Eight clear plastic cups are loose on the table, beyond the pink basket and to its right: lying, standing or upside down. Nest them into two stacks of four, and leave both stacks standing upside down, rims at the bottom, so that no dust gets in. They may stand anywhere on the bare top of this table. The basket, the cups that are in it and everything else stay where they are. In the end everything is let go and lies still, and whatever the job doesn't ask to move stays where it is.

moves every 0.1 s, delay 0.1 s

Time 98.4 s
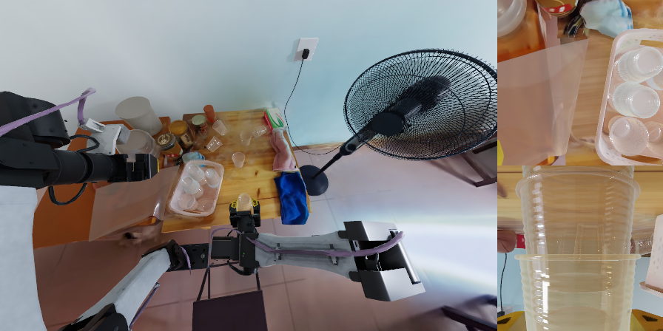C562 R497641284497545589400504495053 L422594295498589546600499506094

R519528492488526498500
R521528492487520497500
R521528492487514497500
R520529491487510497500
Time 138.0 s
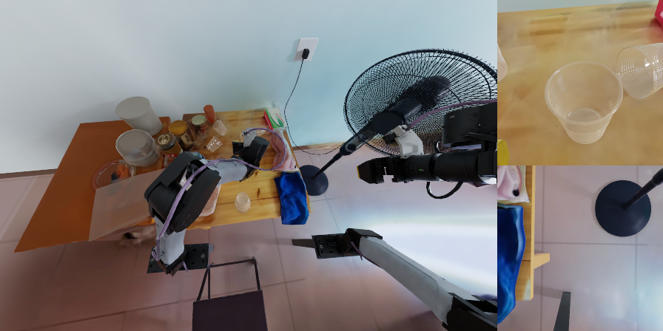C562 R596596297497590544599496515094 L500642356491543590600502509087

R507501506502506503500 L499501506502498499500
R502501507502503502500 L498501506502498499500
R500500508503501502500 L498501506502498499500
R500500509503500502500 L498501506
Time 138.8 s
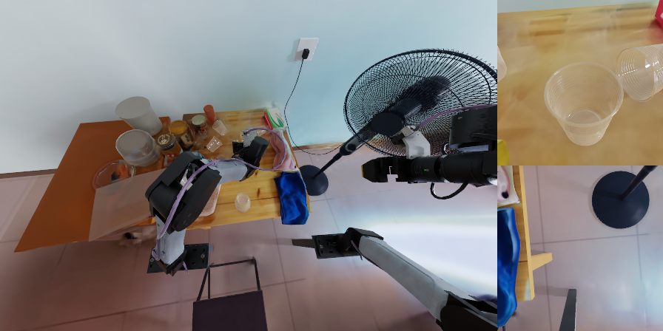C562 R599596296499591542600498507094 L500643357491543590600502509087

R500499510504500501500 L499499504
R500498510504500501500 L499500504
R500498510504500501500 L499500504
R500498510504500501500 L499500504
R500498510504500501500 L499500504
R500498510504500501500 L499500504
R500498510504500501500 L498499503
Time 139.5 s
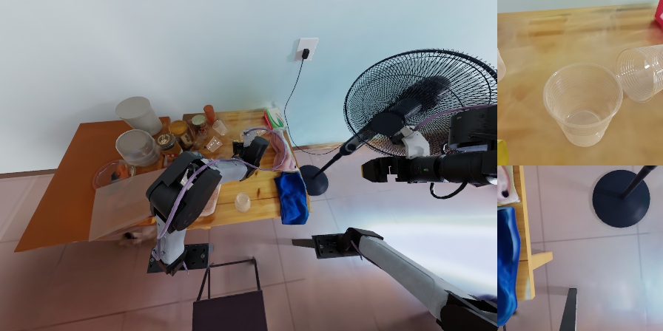C562 R598596296498591542600499507094 L500643357491542590600502509087

R500499508504500501500 L498499502
R501499506 L498498502
R501500504 L499498501
R501501503 L499499501
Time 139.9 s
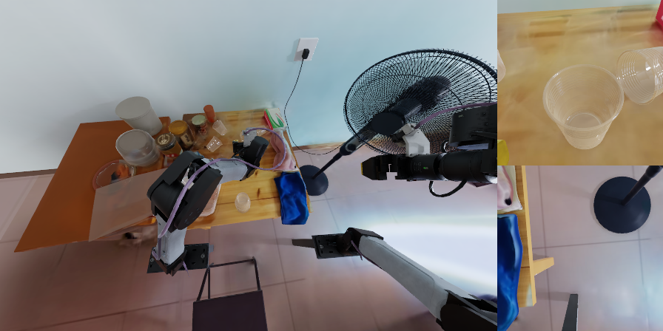C562 R598596298498589545600499507094 L500643357491542590600501510087

R500501502
R500501502
R500501502
R500501502
R500501502
R501501502
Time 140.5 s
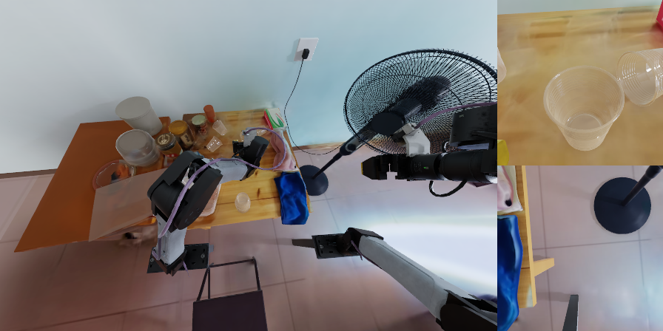C562 R598596298497589545600499507094 L500643358490542590599501510087

R501501502 L500504506
R500502502 L501509511499502501500
R500502501 L500518522500502501500
R500502501 L499526529
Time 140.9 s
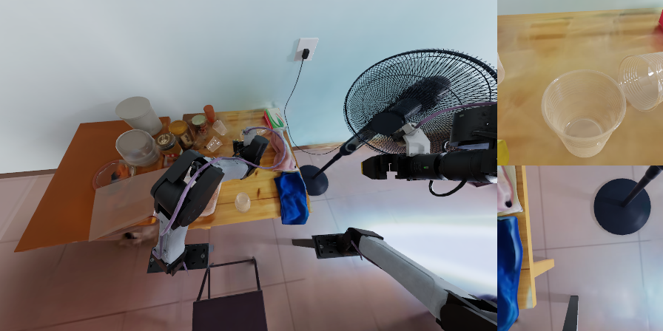C562 R598595298497589545600499507094 L499644360489541591599501511087

L500527529
L502525524499503501500
L504515517500504501500
L507508512500504500500
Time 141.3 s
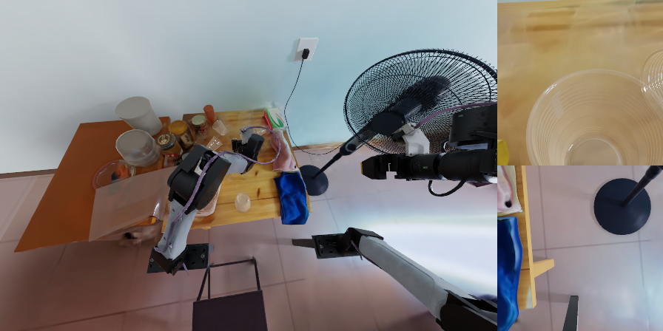C562 R598596298497589545600499507094 L497654369487542590599502514087

L507504508500505500500
L506503506500504501500
L504503503499504501495
L504504501499504501495
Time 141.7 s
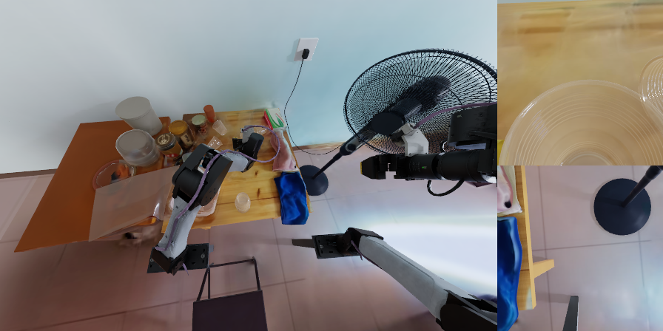C562 R598596298497589545600499507094 L498655372488541591599501513086

L504503500499504501491
L504503499499503502491
L503503499499503502491
L503504499499503502491
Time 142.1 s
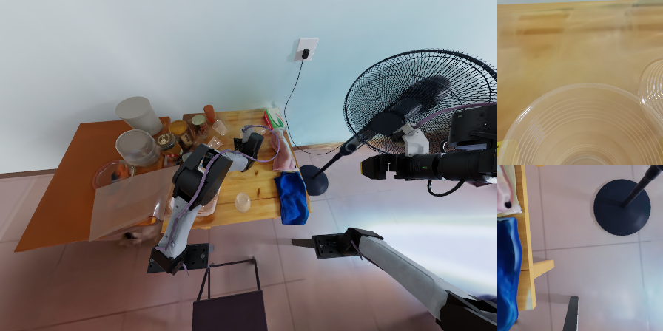C562 R598596298498589546600499507094 L498655372489540591599500512074

L503503499499503502491
L503503499499503502491
L503504499498503502491
L503503499499503502491
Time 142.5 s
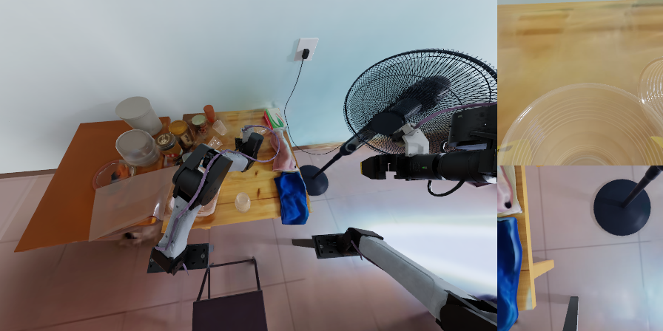C562 R598596298498589546600499507094 L498655372489540591599500512061

L503504499498503502491
L503504499498503502491
L503504499498503502491
L503504498498503502495
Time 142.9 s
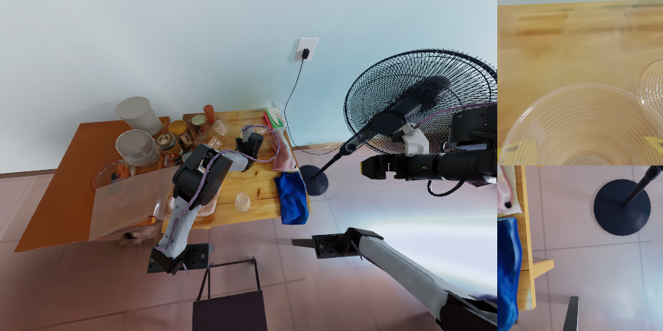C562 R598596298498589546600499507094 L498655372489540591599500512056

L503504498498503502495
L502495495495504501495
L502485492493504501506
L501473480484505497500
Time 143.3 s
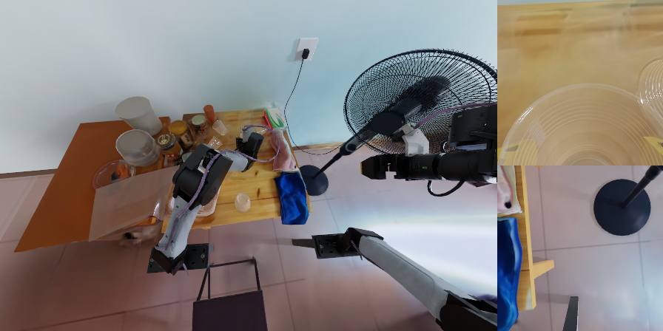C562 R598596298498589546600499507094 L498655372489541591599501511056

L500463469476505492500
L499453455468503485500
L497450446462501481500
L495465437456497480500
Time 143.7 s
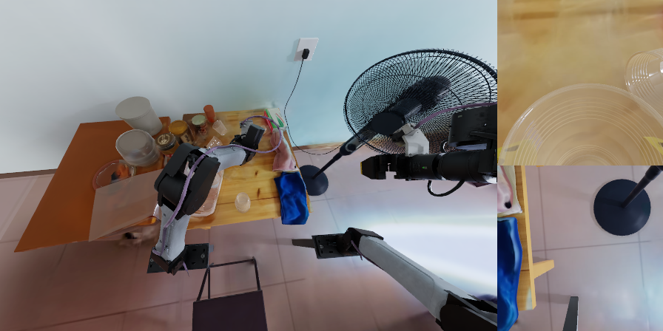C562 R598596298498589546600499507094 L498645366496559581600495508056

L493484428450494481500
L491514421443489485500
L490532417439485488500
L491536420439480490500
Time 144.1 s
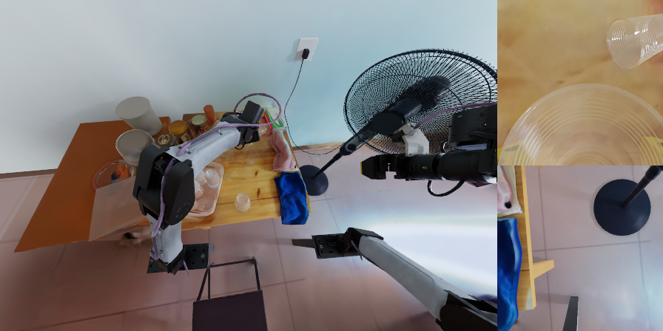C562 R598596298498589546600499507094 L499634354508584554596479519056

L491539422440478492500
L490538427443475494500
L491532433447474496500
L493528444455476498500
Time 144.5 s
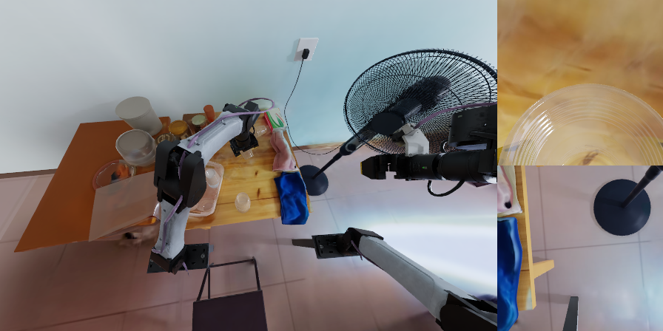C562 R598596298498589546600499507094 L498644340511599510587486547056

L495526452461479499500
L496523461470484500500
L497520469477488500500
L499515480486493500500
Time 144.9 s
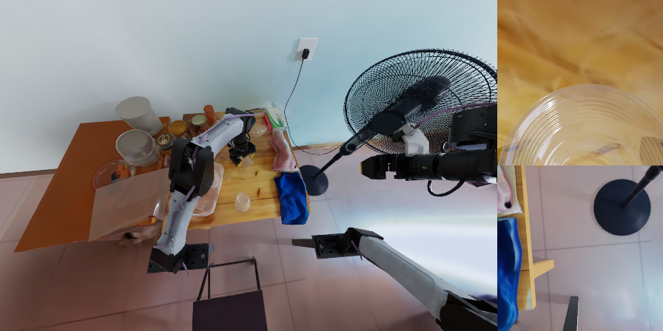C562 R598596298498589546600499507094 L497655332514598483576500565056

L500512488492496500500
L502510495497497499500
L503509499499498499500
L501508495497498500500
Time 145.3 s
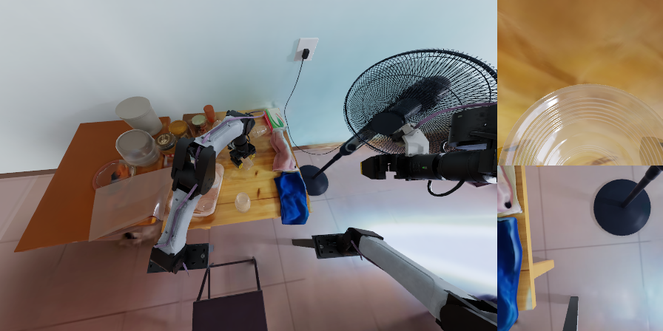C562 R598596298498589546600499507094 L498658333517597483574499568056

L498506490495499501500
L496506486493499501500
L495505484493499502500
L495505484492499502500
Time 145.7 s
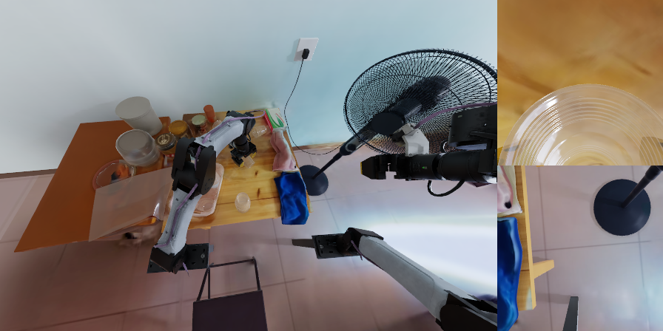C562 R598596298498589546600499507094 L500658336518597486573496568056

L494505483492499502500
L494504482492499502500
L494504482492499502500
L494504482492499502500
L495503483492499502500
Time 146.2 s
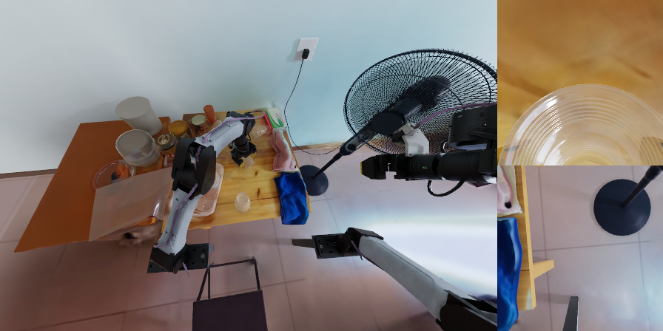C562 R598596298498589546600499507094 L500659336519597486573495568056

L495502483492499502500
L494502483492499502500
L494502483492499502500
L495502483492499502500
L494502483492499502500
L495502483492499502500
L495502483492499502500
L495502483492499502500
L494502483492499502500
L494502483492499502500
L495502483492499502500
L495502484492499502500
L495502484492499502500
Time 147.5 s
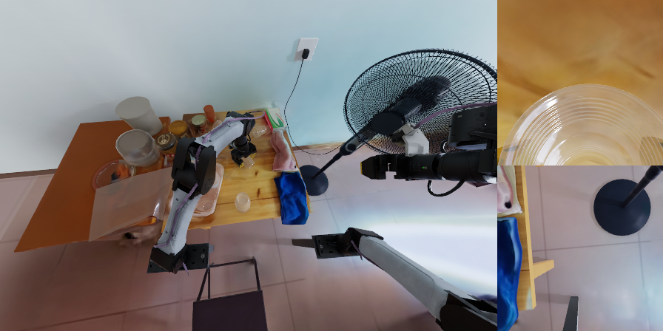C562 R598596298498589546600499507094 L499659335518597486573496568056

L495502485493499502500
L496502485493499502500
L496502486493499502500
L495502484493499502528
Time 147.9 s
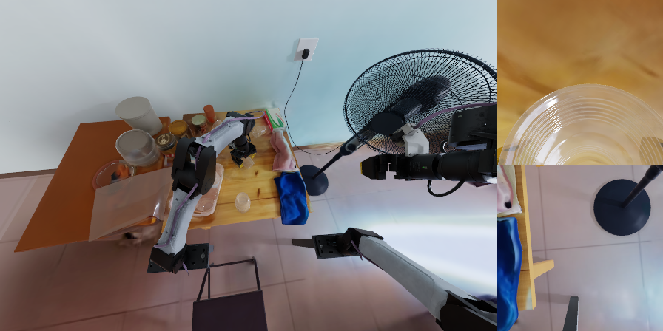C562 R598596298498589546600499507094 L499659335518597485573497568056

L494502483492499502528
L493489488495499503516
L492476494498498503500
L494458499505496509500
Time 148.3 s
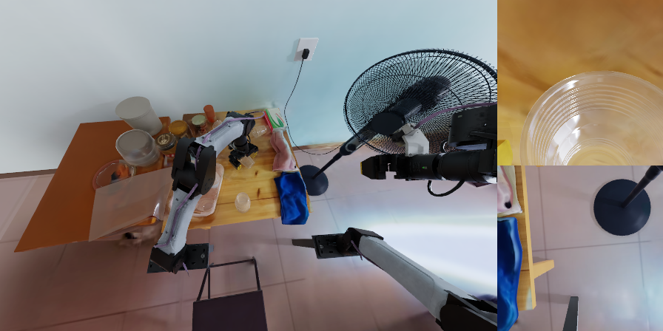C562 R598596298498589546600499507094 L499658334518597484573498568083

L497443505513494515500
L505454499519494526500
L513469490522495534500
L517477480525494539496
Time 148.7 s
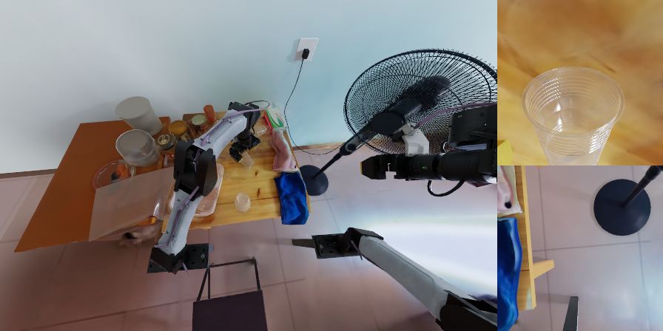C562 R598596298498589546600499507094 L500648339504600500570497571083

L513477480530493540500
L503481482534493540493
L494485482535493540495
L490479481537496536494
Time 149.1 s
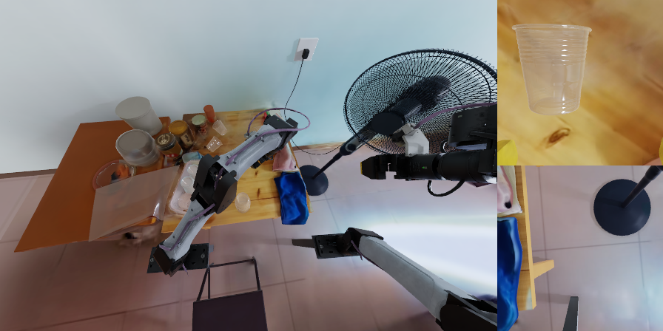C562 R598596298498589546600499507094 L512642332473592530570498571077

L490469479538499532500
L490471478533503528500
L492468479530506522500
L488479492520503518500
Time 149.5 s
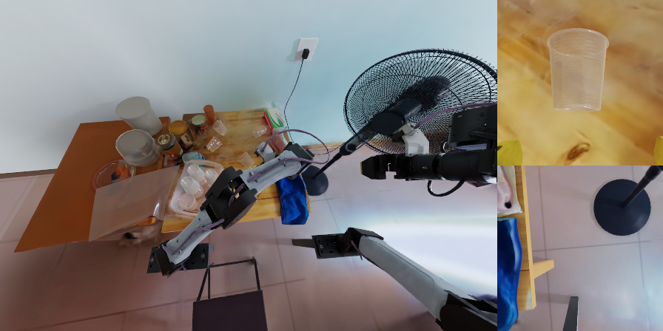C562 R598596298498589546600499507094 L513643324448566554572500569072

L486492504512500515500
L487496512507498510500
L487504510503498509500
L488503503500499509500
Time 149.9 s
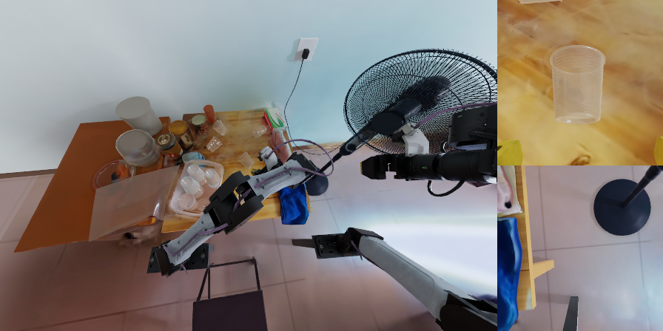C562 R598596298498589546600499507094 L512642324444555562573497569072

L491497499500501507500
L493493498501501506500
L493492498501501506500
L493492498500501507500
L493492498500501507500
L493492498500501507500
L493493497500501507500
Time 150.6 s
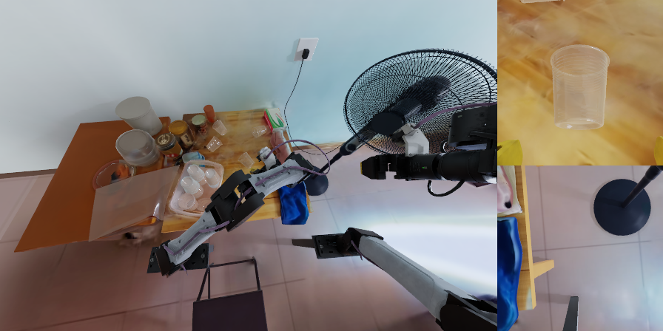C562 R598596298497589545600499507094 L511644325443554562572497569072

L492493497500501507500
L492493497500501507500
L492493497499502507500
L492494497499502507500
L492493497499501507500
L492493497499501507500
L492493497499501507500
L492493497499502508500
L492493497499502508500
L492493497499501507500
L492493497499501507500
L492493497499501507500
L492493497499501508500
L492493497499502508500
L492493497499502507500
L492494497499501507500
L492494497499501507500
L486494501500502508500
L481494505500503509500
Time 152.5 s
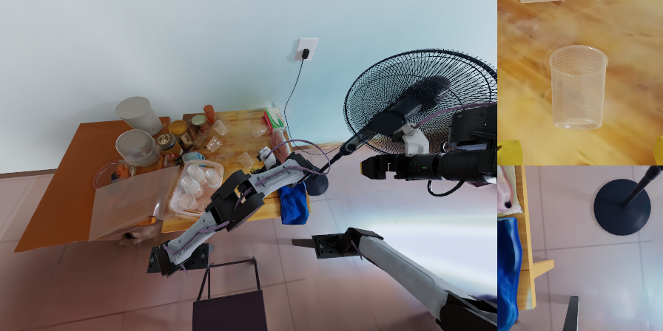C562 R598596298497589545600499507094 L512644326443554562572496570072

L473505513500504511500
L469510520501504511500
L473517522502504509500
L479525520501504507500
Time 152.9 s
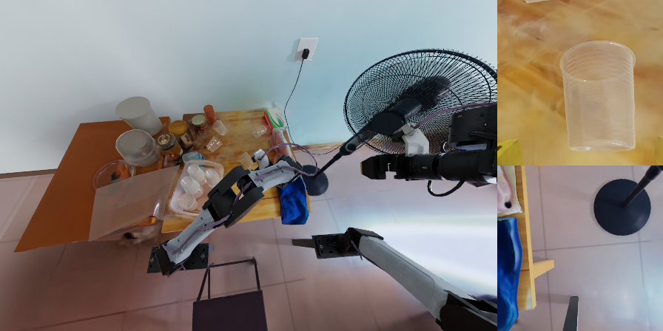C562 R598596298497589545600499507094 L503653328438550561572505569072

L488517515502504505500
L493512510501504505500
L495506506501503505500
L493505502500503507500
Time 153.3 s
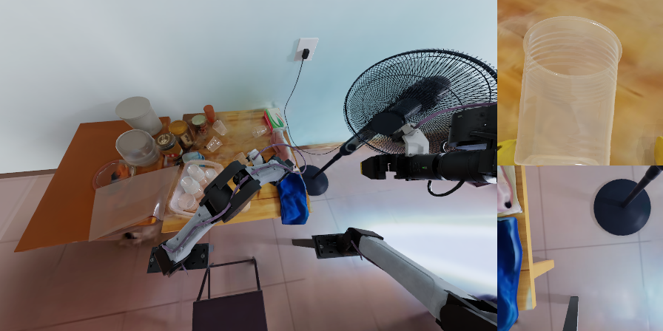C562 R598596298497589545600499507094 L500659334440550562573503568072

L491504499499502508495
L490503497498502509495
L490501497498502508491
L490500497498502508491
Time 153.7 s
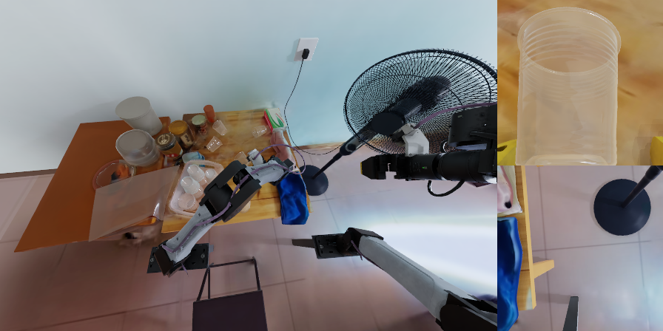C562 R598596298497589545600499507094 L500661335441550563573501568066

L490499496498501509491
L491497497498501508491
L491497497498501508491
L491497497498501508491
